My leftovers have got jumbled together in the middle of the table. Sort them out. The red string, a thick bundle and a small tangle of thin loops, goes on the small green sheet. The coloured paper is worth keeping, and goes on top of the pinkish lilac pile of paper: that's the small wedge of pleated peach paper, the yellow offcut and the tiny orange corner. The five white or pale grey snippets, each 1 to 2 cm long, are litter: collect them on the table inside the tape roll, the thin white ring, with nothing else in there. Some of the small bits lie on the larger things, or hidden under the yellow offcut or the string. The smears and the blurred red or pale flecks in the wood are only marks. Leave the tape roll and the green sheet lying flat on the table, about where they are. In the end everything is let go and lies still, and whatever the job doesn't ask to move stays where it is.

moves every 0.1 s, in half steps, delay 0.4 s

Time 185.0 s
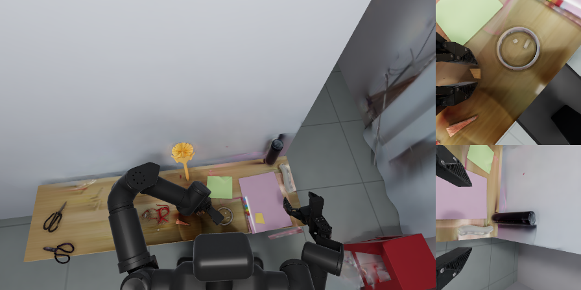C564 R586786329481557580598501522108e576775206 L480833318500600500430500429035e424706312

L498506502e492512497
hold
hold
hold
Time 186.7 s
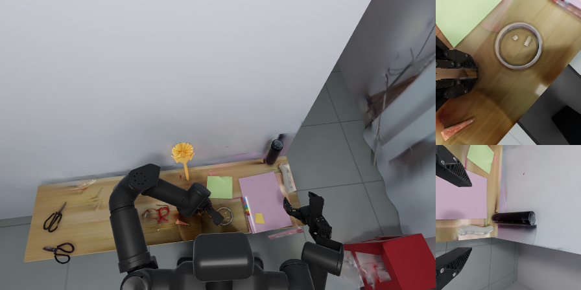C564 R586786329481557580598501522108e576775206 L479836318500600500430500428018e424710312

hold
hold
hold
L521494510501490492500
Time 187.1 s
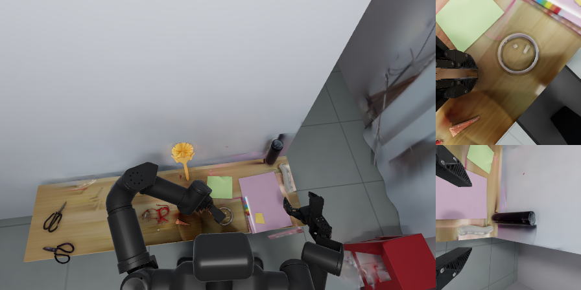C564 R586786329481557580598501522108e576775206 L481830319500600500431500428018e423706311

L543490520501478486500
L567486534504464480500
L587484539506454474500
L597488544506450470500
L597492542504450470500
L597496542502450470500
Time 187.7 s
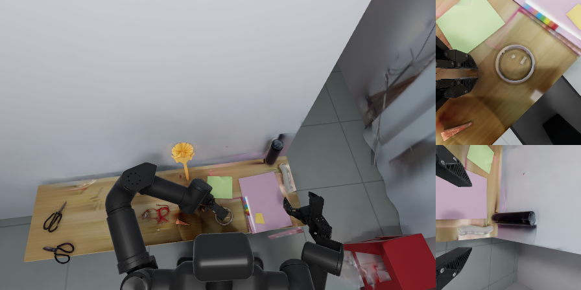C564 R586786329481557580598501522108e576775206 L485829321504600501436503423018e422708311

L601498540502450470500
L599500540504448470500
L597500538502448470500
L595502538500450470500
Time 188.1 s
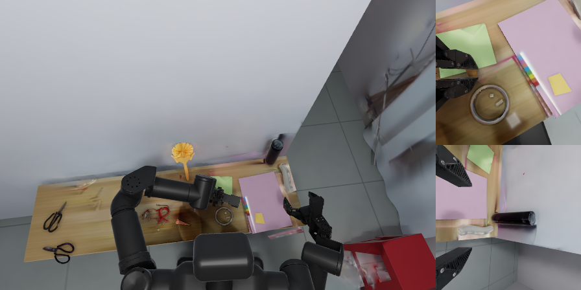C564 R586786329481557580598501522108e576775206 L506826331524596512474518405018e424723310

L595502540502450470500
L584516531502448470500
L570530524500448470500
L538546507498466482500
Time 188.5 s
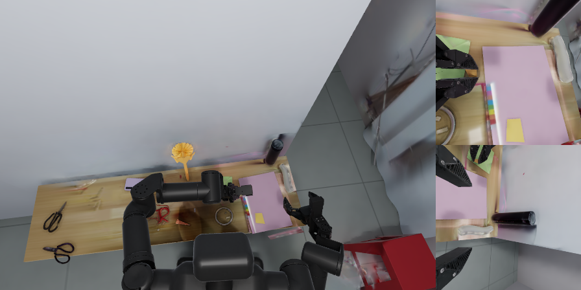C564 R586786329481557580598501522108e576775206 L526825341537589528514524404018e431741305

L514548497497484492500
L500526502500494498500
L498510498
hold
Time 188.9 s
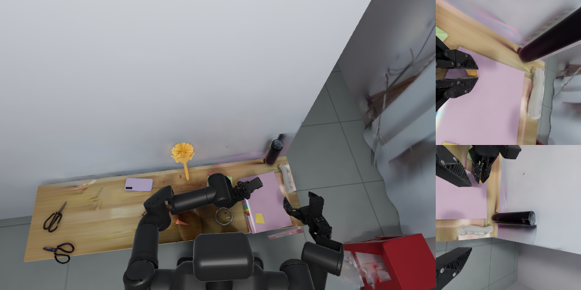C564 R586786329481557580598501522108e576775206 L541828348541580544551520416018e441756297

hold
L500500500500500500514
L500500500500500500511
L496478498500500500508
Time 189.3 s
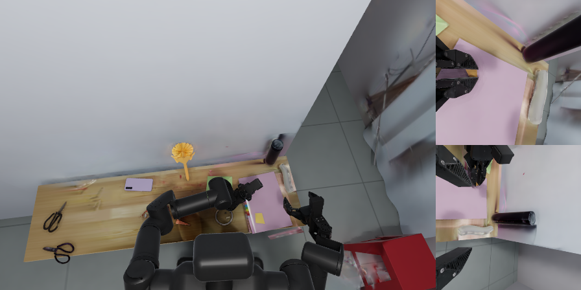C564 R586786329481557580598501522108e576775206 L542832348541579545555518419018e443760294

L490458497
L455458488488478501500
L420472477476458502500
L401492462470452502500e457528466
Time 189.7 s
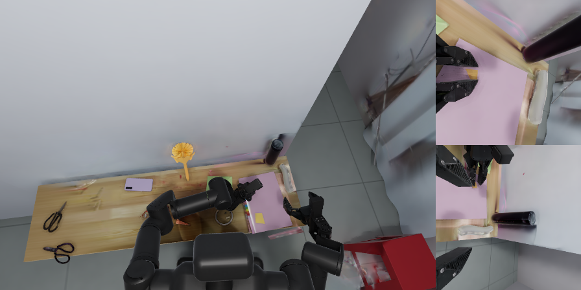C564 R586786329481557580598501522108e576775206 L542832347541579545555518419027e442760294

L389502459470452502500e445524465
L383508460472454504500
L387508457470452503500
L387506455470452503500
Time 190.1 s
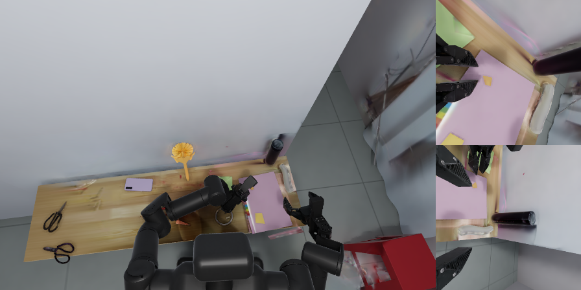C564 R586786329481557580598501522108e576775206 L533826344532584544567513426028e439762291

L385506456470452503500e416486477
L385508456470452503500e403468486
L379506462473454508500
L395504461475458506500
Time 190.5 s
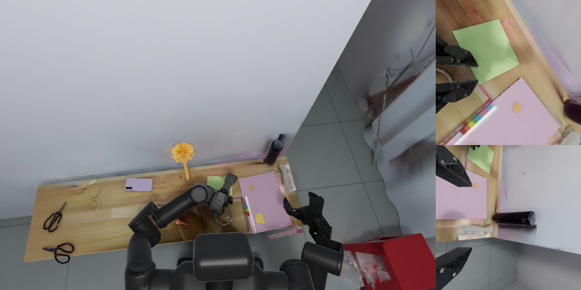C564 R586786329481557580598501522108e576775206 L506827334514594531590501457028e426767282

L403504462476460504500
L424502474482472504500
L443500483488480503500
L475498492494490500500e474474502
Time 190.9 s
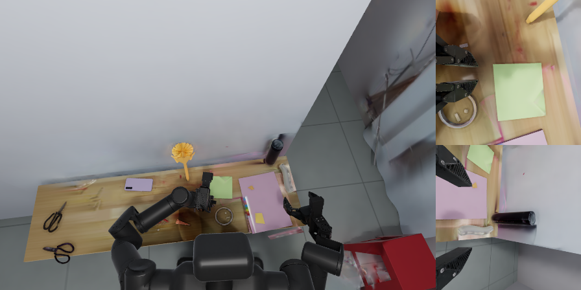C564 R586786329481557580598501522108e576775206 L482828324504599512600498491028e409763277

L492500499e487482507
L502496502
hold
hold
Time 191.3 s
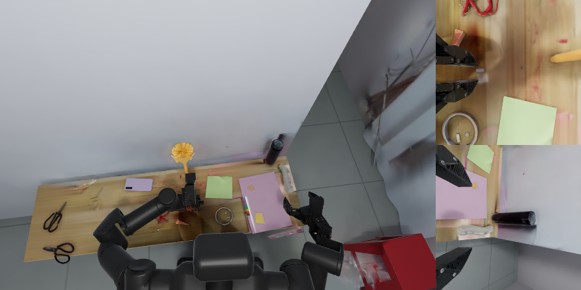C564 R586786329481557580598501522108e576775206 L468829319500600500599500511028e399757274

hold
hold
hold
hold
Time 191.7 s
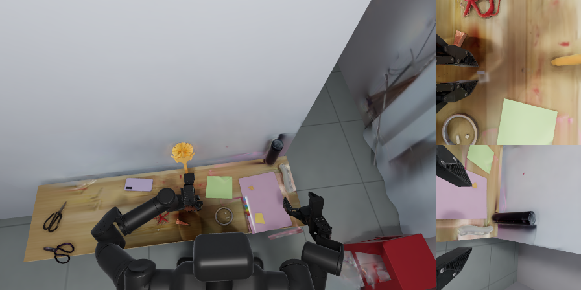C564 R586786329481557580598501522108e576775206 L468829319500600499599500512028e397756275

L498512502502500500493
L496524504502500500493
L494534500498498502494e499486514
L496536500e498482520
L492528503
L494522503
L498516502
L500512500e497486514
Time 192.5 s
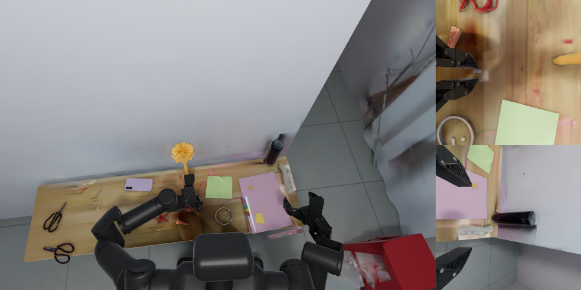C564 R586786329481557580598501522108e576775206 L468833319501600500599499512022e397755276

L500508498e497484514
L494502501
hold
hold
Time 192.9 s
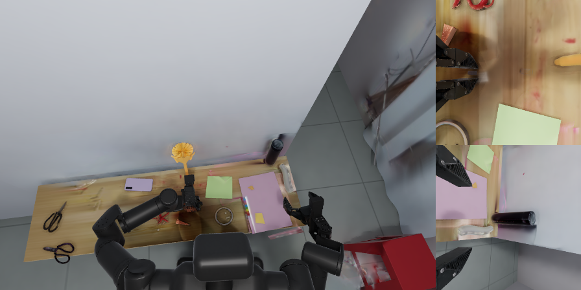C564 R586786329481557580598501522108e576775206 L467837320500600500599500512021e398754277

hold
L500500500500500500479
L500500500500500500479
L500500500500500500487
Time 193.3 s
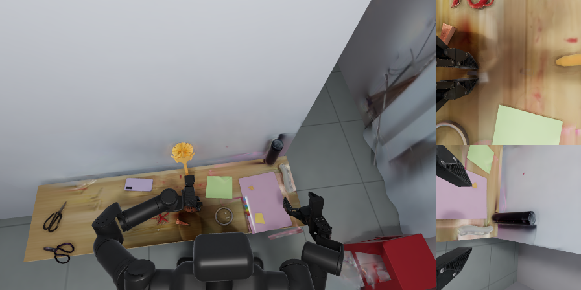C564 R586786329481557580598501522108e576775206 L467838319500600500599500512021e397752279

L500500500500500500494
L500500500500500500494e497482514
L500500500500500500494e497480516
L498488500
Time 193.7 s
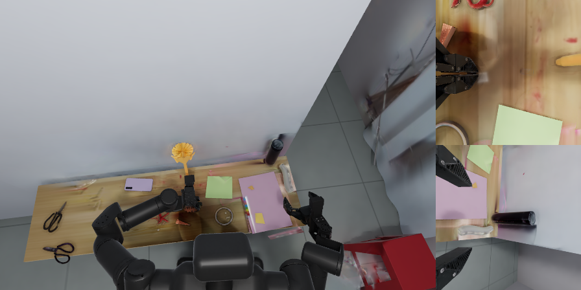C564 R586786329481557580598501522108e576775206 L467838320500600500599500512007e397752279

L500476500
L508460501
L516448503e494466524
L514464505e496468524
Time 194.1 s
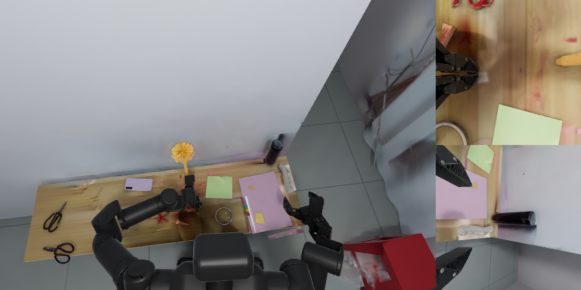C564 R586786329481557580598501522108e576775206 L467838319500600500599500512007e397750281

L502488504
hold
hold
hold
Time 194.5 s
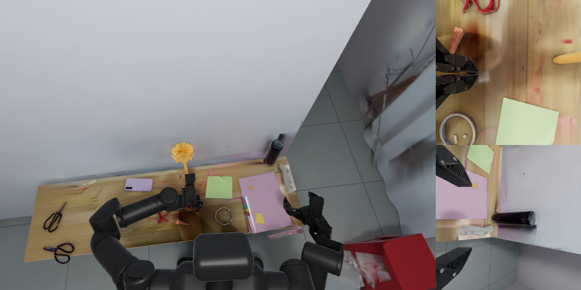C564 R586786329481557580598501522108e576775206 L469830319500600499599500512007e396747282

hold
hold
hold
hold
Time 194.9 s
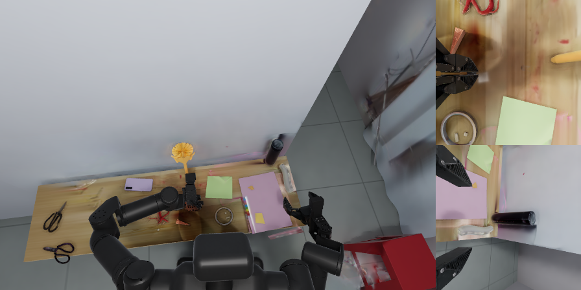C564 R586786329481557580598501522108e576775206 L469830319500600500599500512007e395746283

hold
L520492498500520500494
L541486495500540500494
L554484498502552500494
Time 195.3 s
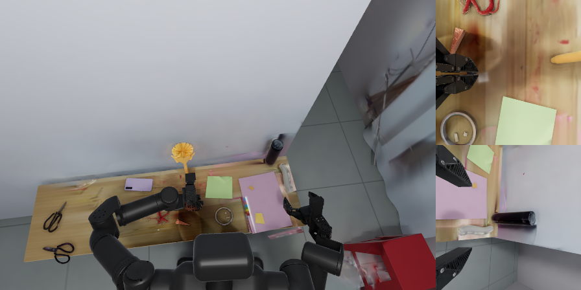C564 R586786329481557580598501522108e576775206 L469830319500600500599500512007e396745284

L556488499502556502494e553466567
L560492499502558502494e562458571
L556494503502558502494
L558498501502556502494
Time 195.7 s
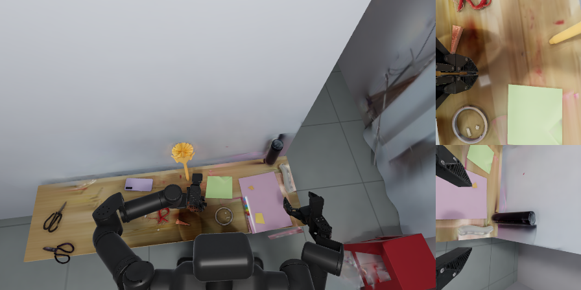C564 R586786329481557580598501522108e576775206 L475828318501600500600499492007e400744288

L560500501502556502494
L558504499502558500494e585470543
L552510500502558500494e585470537
L536522505502556502494
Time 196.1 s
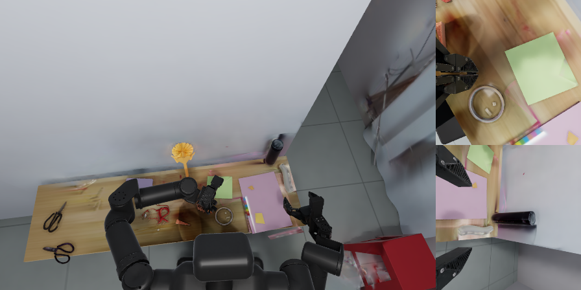C564 R586786329481557580598501522108e576775206 L486826316501600499590499456007e411739299

L528532504502556502494
L514536501502538502494
L510536497500520500494
L502524498498508500494
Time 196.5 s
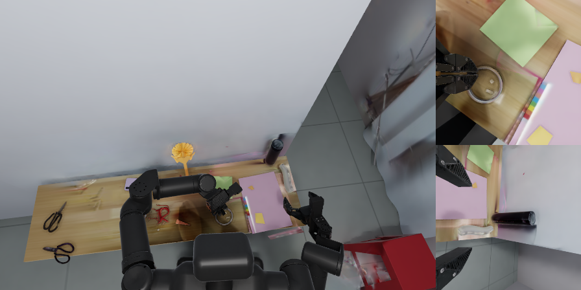C564 R586786329481557580598501522108e576775206 L499827315501600500563499423007e428735308

L502508498e508492505
Le504490504
hold
hold
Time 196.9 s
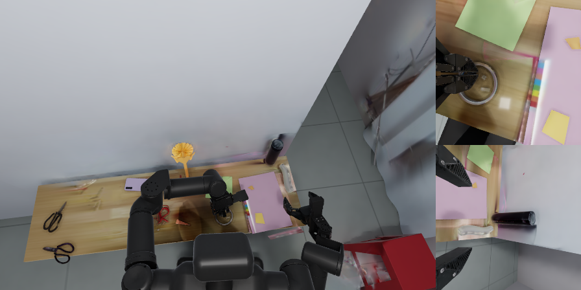C564 R586786329481557580598501522108e576775206 L502835316500600501538501407007e437737308

hold
hold
hold
L502498500502500500522
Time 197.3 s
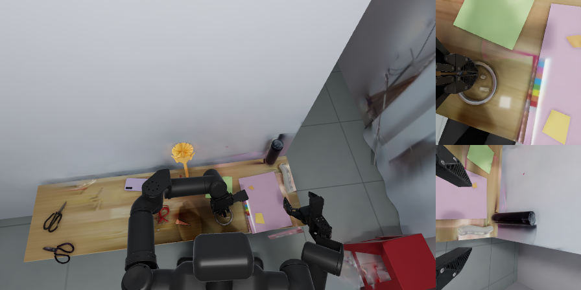C564 R586786329481557580598501522108e576775206 L502836315500600500537500407007e438736309

L500498500502500500522
L498478496500500500518
L494458498500500500506
L460452497502518500500e463452513
L427456488502536500500e439442509
L393478481502542502500
L386496474502540502500
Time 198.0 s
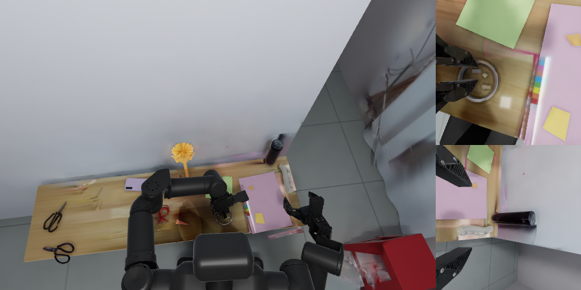C564 R586786329481557580598501522108e576775206 L502834314500600500537500407026e438735309

L383502464500538500500e400452476
L385502460498540500500e404430472
L384500470502538502500
L396502471500532502500
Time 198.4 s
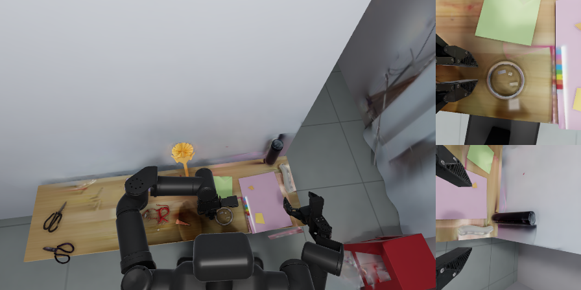C564 R586786329481557580598501522108e576775206 L486827312500600501514501401027e424726309

L422502473498524502500
L441500481500516502500
L469500489500508500500
L488500495
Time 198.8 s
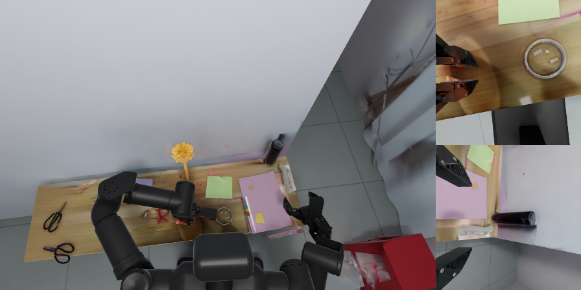C564 R586786329481557580598501522108e576775206 L464828306501600501486501401027e405716303

hold
hold
hold
L500510498
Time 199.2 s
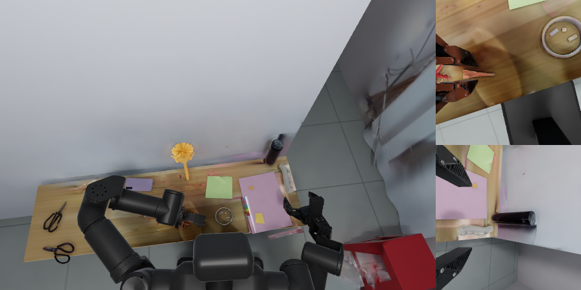C564 R586786329481557580598501522108e576775206 L454828303500600500476500403027e398710298

L498522496
L496532496
L496536496
L498530498
L498524498
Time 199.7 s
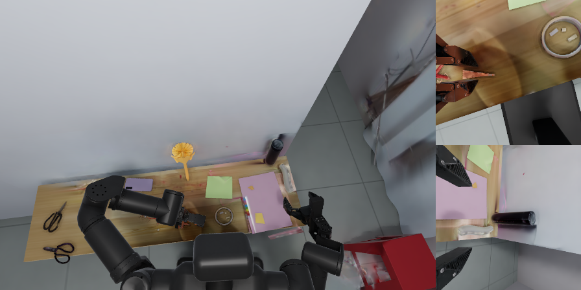C564 R586786329481557580598501522108e576775206 L454829303500600500476500403027e398710298

L500516500
L498512498
L498508500
L498504500
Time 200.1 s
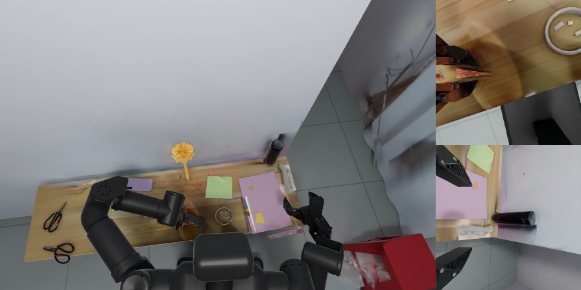C564 R586786329481557580598501522108e576775206 L454835303500600500476500403027e399714299

hold
hold
L500502500502500500480
L500500500502500500480
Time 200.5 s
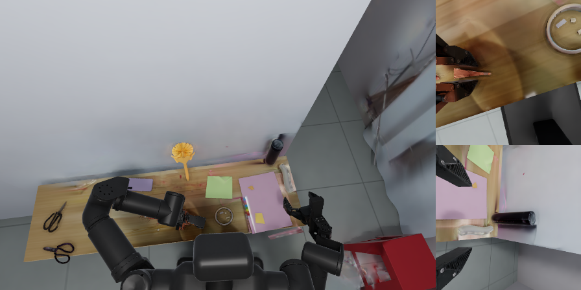C564 R586786329481557580598501522108e576775206 L454837302500600500476500403027e399715299

L500500496500500500486
hold
hold
hold
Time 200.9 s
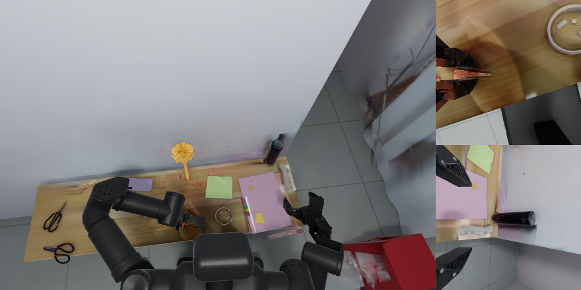C564 R586786329481557580598501522108e576775206 L454837303500600501476501403021e399715299

L500488500
L500476500
L509458507
L517448509
L513466511
L505488508
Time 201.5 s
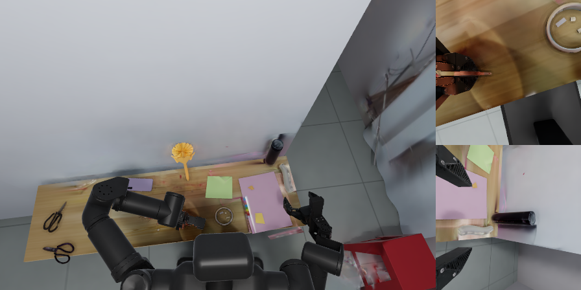C564 R586786329481557580598501522108e576775206 L454836302500600500476500403010e399714299

hold
hold
L521496508496488500500
L543492514494476498500
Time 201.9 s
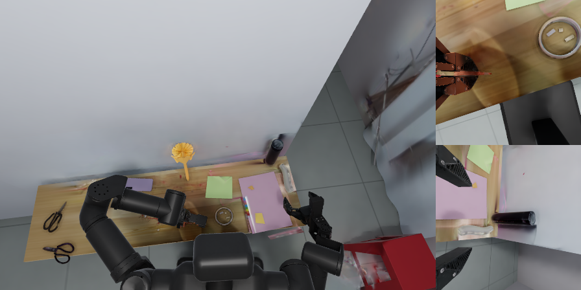C564 R586786329481557580598501522108e576775206 L456828303500600501476501403010e399711299

L578490529495464492500
L596490530491452489500
L609492537489446489500
L611494539487444489500
L609498539487444489500e564522525
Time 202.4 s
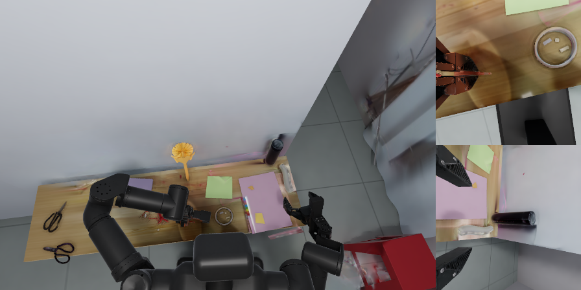C564 R586786329481557580598501522108e576775206 L460827304501600498485498401010e401713301

L607500539489444491500e562514523
L601504540489444493500
L605504537487444491500
L603504535487444491500
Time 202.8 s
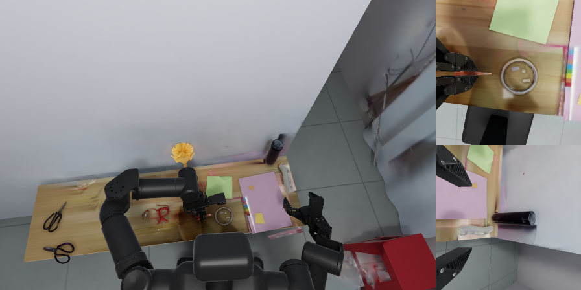C564 R586786329481557580598501522108e576775206 L484825310512599490527487405010e413724306

L605504535489444491500
L603506535489444491500
L606506531487444491500
L606504531485444491500
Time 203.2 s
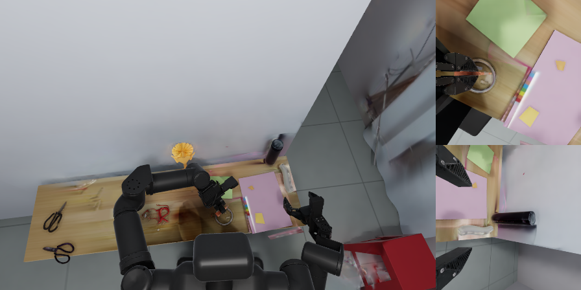C564 R586786329481557580598501522108e576775206 L506825317523597488562476425010e425728309

L606504529485444491500
L590518526487444491500
L577532518487446491500
L540542505490464495500
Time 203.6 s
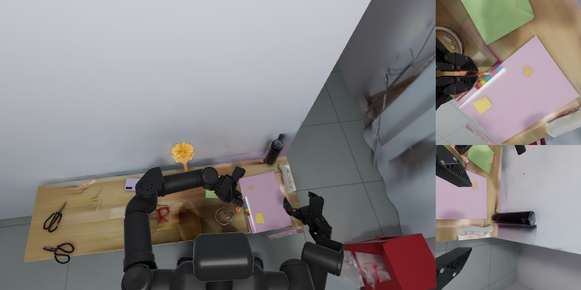C564 R586786329481557580598501522108e576775206 L529825324534594491584465459010e434735308

L514544497494482498500
L502528502498494498500
L498512500
hold
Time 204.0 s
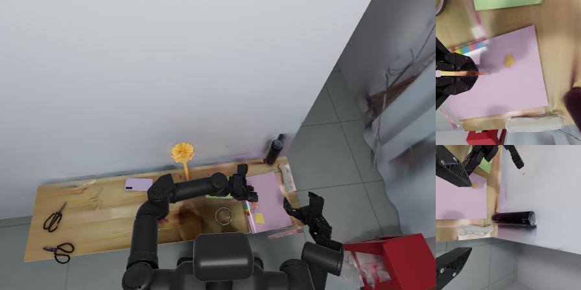C564 R586786329481557580598501522108e576775206 L546829329543590498590457497010e443744305

hold
hold
hold
L498502500500500502512
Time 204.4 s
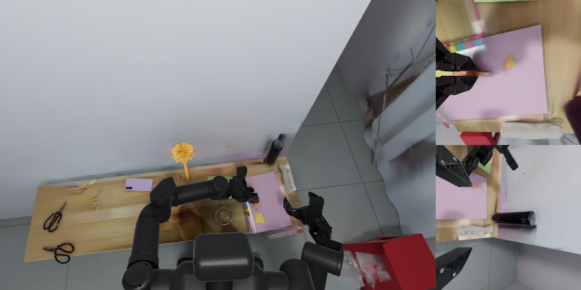C564 R586786329481557580598501522108e576775206 L547833329544590498590456502010e444747303

L500502500500498502512
L496478500500500500509
L490456495
L452456498500498504500
L418468495501496508500
L390484491501498510500
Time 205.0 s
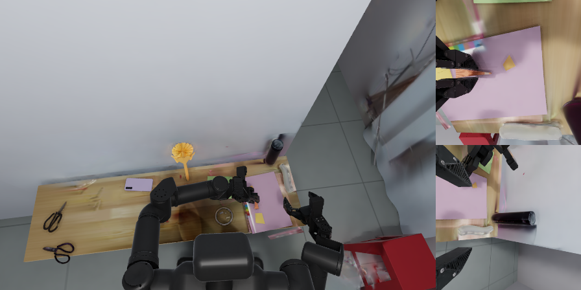C564 R586786329481557580598501522108e576775206 L547833329543590498590457502019e443747303

L385490488501498510500
L378496490501498512500
L379498486501498510500
L379498486501498510500
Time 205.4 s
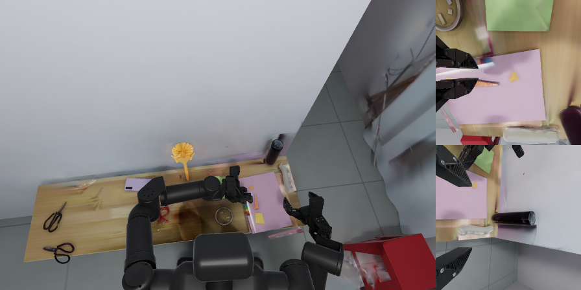C564 R586786329481557580598501522108e576775206 L537827328540592499592460503020e433745304

L377500484499498512500
L377498486501498512500
L377498488501498512500
L377498486499498512500e431456460
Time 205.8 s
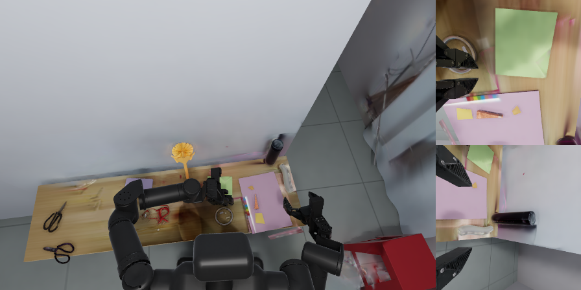C564 R586786329481557580598501522108e576775206 L509826325533595499594468504020e412741298

L377498488501498512500e435454457
L377498488501498510500
L379500488501498510500
L379500488501496512500
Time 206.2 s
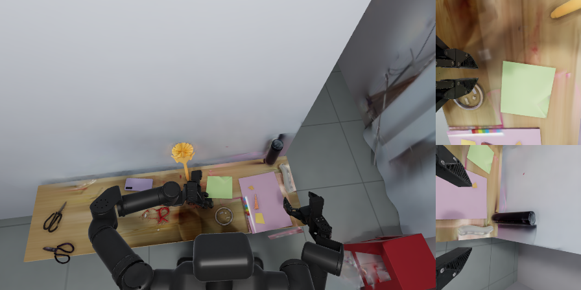C564 R586786329481557580598501522108e576775206 L483827321524597499597476506020e395735290

L379498488501496512500
L379498488501498510500
L376498490501498510500
L374500492501496512500
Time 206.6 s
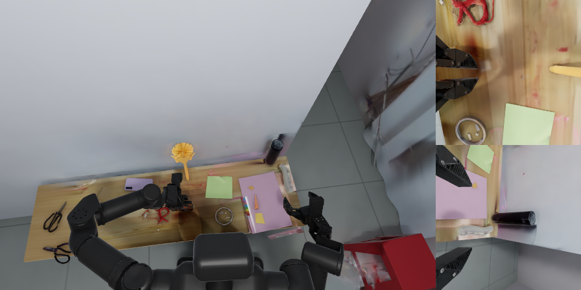C564 R586786329481557580598501522108e576775206 L457827318517599500598484507020e383727279

L374500490501496512500
L384498490501496510500
L392498493501496510500
L416498495501496508500
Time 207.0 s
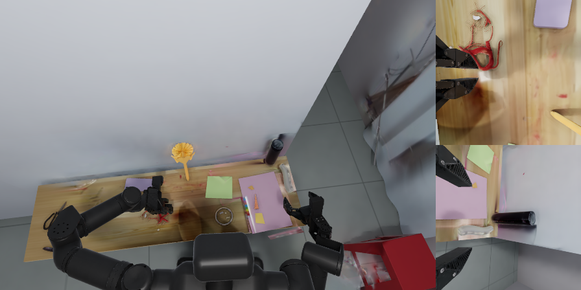C564 R586786329481557580598501522108e576775206 L432827315509600500599491508020e375721267

L434498499501498506500
L466498503
L489496507
L501496506
